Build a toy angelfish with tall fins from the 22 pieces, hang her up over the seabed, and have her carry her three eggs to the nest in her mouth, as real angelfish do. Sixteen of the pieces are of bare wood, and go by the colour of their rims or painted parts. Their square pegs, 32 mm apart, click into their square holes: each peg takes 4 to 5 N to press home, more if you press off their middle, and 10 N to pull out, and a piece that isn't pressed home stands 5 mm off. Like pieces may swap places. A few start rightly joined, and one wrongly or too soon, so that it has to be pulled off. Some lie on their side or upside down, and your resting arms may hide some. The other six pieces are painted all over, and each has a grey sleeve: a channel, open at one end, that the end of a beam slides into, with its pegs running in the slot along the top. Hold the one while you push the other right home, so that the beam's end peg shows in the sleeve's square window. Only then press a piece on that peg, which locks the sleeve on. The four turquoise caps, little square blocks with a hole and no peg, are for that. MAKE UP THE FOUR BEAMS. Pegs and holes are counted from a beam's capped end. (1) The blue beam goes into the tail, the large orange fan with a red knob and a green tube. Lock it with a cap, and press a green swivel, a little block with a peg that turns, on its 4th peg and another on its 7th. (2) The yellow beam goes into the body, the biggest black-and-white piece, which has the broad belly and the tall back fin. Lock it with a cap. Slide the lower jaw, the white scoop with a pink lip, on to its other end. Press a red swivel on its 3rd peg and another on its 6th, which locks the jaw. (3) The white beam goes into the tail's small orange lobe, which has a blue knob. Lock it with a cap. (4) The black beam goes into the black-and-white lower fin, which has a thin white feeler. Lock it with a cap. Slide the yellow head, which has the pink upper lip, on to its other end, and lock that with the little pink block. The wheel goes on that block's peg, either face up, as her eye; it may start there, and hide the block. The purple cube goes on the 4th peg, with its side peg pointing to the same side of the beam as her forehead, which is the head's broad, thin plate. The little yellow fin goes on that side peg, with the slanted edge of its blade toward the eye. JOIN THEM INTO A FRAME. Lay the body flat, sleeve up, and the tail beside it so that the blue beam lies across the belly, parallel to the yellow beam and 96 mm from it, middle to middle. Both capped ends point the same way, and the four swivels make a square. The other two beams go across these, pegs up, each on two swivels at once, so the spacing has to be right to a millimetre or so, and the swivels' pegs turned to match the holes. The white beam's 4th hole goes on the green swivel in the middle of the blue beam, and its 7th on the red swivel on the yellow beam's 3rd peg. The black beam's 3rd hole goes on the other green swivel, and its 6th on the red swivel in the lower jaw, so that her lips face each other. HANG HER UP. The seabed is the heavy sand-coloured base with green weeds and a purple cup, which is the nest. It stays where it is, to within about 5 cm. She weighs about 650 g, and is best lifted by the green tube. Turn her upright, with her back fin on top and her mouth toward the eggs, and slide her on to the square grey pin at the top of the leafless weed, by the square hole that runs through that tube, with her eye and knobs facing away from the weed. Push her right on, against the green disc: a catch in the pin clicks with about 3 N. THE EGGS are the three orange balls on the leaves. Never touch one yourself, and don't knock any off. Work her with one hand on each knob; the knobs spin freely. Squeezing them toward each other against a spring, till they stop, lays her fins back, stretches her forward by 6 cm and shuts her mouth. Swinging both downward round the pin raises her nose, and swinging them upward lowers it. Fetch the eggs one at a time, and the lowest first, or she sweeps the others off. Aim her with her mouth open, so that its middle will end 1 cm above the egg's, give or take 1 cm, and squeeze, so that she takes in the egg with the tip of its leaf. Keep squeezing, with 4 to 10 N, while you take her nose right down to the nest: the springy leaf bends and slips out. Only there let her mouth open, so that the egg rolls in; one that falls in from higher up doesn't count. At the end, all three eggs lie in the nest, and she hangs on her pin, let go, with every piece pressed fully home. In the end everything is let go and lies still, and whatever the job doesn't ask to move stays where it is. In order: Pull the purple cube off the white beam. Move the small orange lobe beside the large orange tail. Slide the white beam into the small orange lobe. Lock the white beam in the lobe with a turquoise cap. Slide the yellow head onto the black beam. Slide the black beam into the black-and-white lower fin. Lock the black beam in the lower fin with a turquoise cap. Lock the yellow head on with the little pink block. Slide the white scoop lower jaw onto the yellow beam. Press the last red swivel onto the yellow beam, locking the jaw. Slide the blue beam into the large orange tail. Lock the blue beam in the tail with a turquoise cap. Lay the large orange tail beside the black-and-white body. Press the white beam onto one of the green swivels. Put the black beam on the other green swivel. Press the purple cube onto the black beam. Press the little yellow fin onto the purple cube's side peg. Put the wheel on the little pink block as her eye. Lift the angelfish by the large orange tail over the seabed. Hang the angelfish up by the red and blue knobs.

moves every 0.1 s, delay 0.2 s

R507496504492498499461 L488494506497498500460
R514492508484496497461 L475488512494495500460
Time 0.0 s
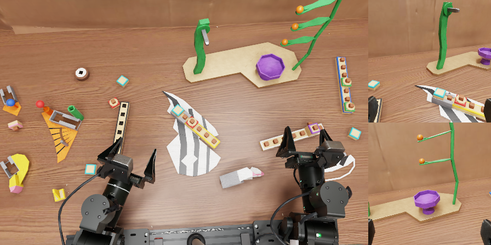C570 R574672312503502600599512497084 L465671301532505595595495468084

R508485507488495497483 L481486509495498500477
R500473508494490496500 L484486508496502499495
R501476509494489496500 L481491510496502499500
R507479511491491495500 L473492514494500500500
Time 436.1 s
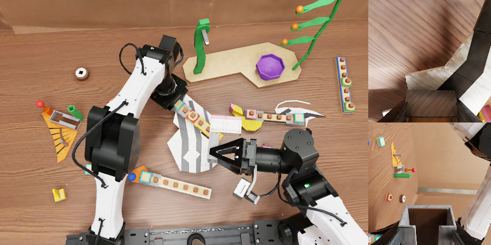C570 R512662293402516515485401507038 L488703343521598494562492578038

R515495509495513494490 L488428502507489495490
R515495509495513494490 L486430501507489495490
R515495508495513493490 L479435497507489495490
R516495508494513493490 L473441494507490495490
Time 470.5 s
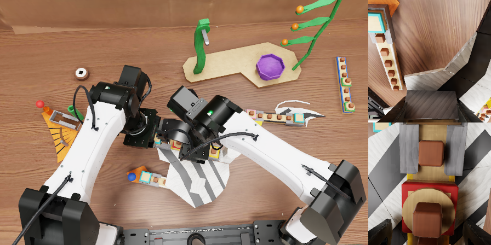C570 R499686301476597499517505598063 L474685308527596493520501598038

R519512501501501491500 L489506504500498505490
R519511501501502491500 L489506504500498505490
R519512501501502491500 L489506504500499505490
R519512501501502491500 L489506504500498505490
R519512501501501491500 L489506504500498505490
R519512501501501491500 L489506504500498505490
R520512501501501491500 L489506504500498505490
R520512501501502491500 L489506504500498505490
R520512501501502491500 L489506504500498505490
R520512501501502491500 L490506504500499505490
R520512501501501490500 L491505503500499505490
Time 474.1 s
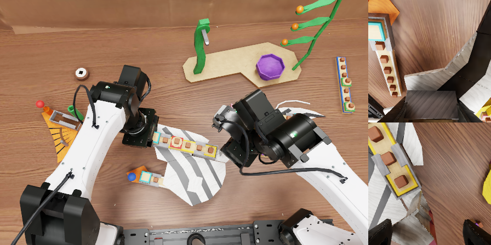C570 R530673300473593523568501574063 L472687309523597494519502598038

R565512498504530494500
R564512496503530494500
R561513495502529494500 L506493512500505499490
R560514494502528494500 L512487524500509499490
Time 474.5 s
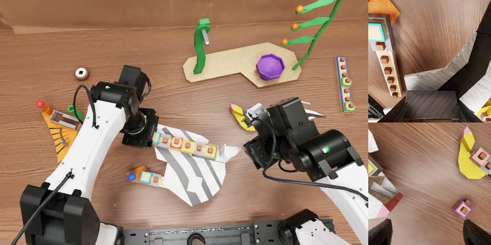C570 R546673301478590536587501549063 L472687309523597493519502598038

R548514494500522494500 L513487528501510499490
R543514493499519494500 L517492532501512498490
R542515492498518494500 L520495533500514499490
R543516491499520495500 L524497541501515498490
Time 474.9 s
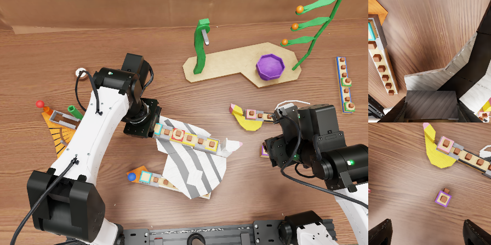C570 R556673303484589544595501533063 L474683316523597491526503597038

R535515490498515495500 L518498530501512498490
R533516489497515496500 L518501530501513498490
R536517489497517496500 L519503532501514498490
R539518488498518497500 L524507540501516498490
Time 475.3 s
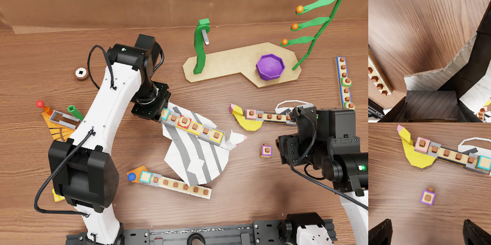C570 R565673303490587549599502516063 L480683329522597488539503592038

R532517488497515496500 L518508528500513498490
R526522487496514497500 L516518524501513498490
R524528488497516498500 L514524521501514498490
R526533486497519498500 L516533522500516498490
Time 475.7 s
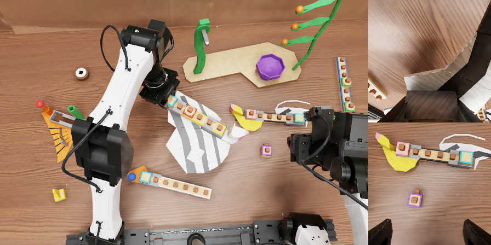C570 R571674304495585552600503506063 L484686338521597486549502587038

R522528485495516498500 L512527514499513499490
R518522486494512497500 L508530506499513499490
R516517487494510496500 L505532503500514499490
R515517487494508495500 L504541501500516499490
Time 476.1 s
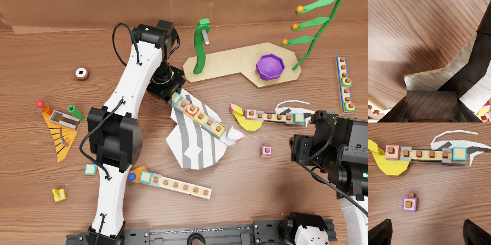C570 R574678304497584554600506496063 L487695343520596483559502580038

R515517487494508495500 L502538497498513500490
R515517487494507494500 L501540495496513501490
R516517487494507494500 L501537497498512501490
R516516487494507494500 L502538498498512500490
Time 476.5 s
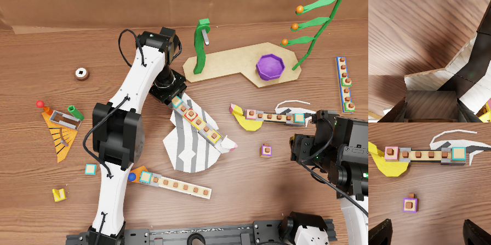C570 R574678304497584554600506495063 L487704344519596481569500573038

R516516487494507494500 L501530496497509501490
R516516487494507494500 L501525496497507501490
R516516487494507494500 L501523497499504501490
R515516487494507494500 L501524497499503501490
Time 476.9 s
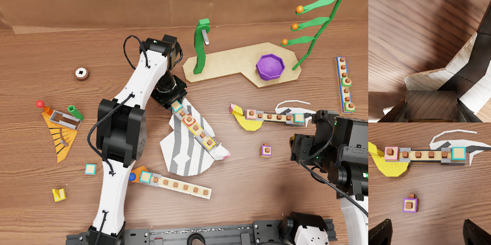C570 R574678304497584554600506495063 L487712344518596480575500566038

R515516487494507494500 L501522495497502501490
R516516487494507494500 L501518496498502501490
R516516486494507494500 L501519496498502501490
R516516487494507494500 L501520496497502501490
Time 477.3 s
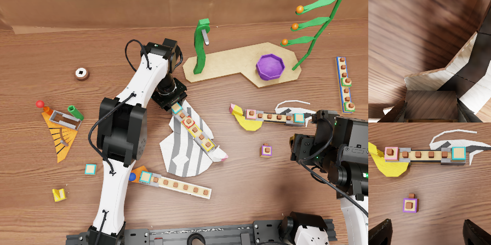C570 R574678304497584554600507494063 L487716344518596480575499566038

R516516487494507494500 L501519496497502501490
R516516487494506494500 L502520497
R515516487494506494500 L501517497
R515516487494506494500 L501514496
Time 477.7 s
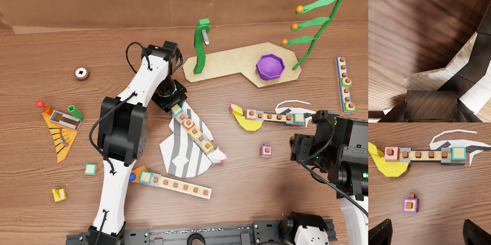C570 R574678304497584554600507494063 L487719344518596480576499565038

R515516487494507494500 L501513496
R515516487494506494500 L501513496
R516516487494507494500 L501513496
R516516487494507494500 L501512496
R515516487494506494500 L500510497
R515516487494506494500 L500506499
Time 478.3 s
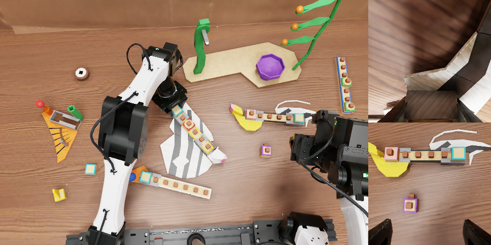C570 R574678304498584554600507494063 L488721343519596478576500565038

R515516487494506494500 L499503501
R515516487494506494500 L498503501
R515516487494506494500 L498503501
R514513489495506494500 L498503501
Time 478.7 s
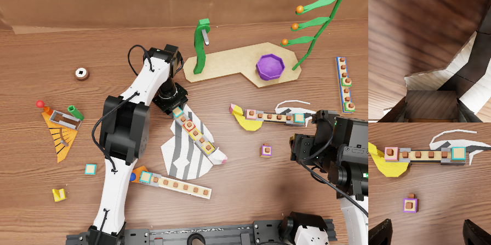C570 R574679304498585553600507494063 L488721342519595477576501565038

R511508492496504495500 L498503501
R508505494497503497500 L498503501
R506504495498502498500 L498503501
R505504495498502498500 L498503501
